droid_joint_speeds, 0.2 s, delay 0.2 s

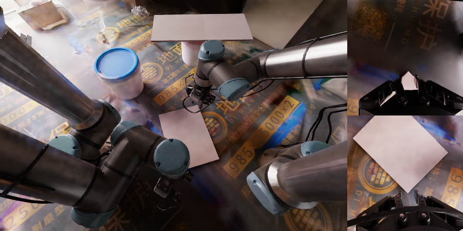R joints 119 -83 131 -137 -90 58, 296 -67 46, -1 1 -100, 48 88 0, 41. L joints -26 -96 144 -139 -91 -88, -24 42 48, -1 0 -100, 47 88 -1, 40. Camera -64 32 651, 43 3 -90, 2 -100 -2

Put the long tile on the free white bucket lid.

[0.00, 0.00, 0.00, 0.00, 0.00, 0.00, 0.54, 0.00, 0.01, 0.00, -0.01, 0.00, 0.00, 0.54]
